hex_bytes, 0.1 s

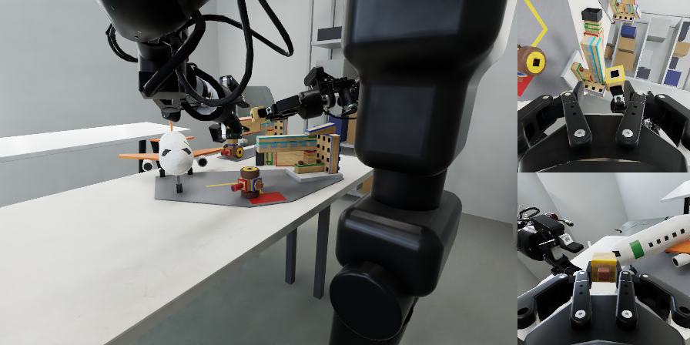R 7 77 765, -95 17 -26, -18 39 90, 32. L -34 78 707, 42 33 84, 1 -93 36, 56. Camera 296, 0 29 96, 100 0 0

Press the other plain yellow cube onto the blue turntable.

84384574A7F480A817FFF7F57F681B8337CE88D576
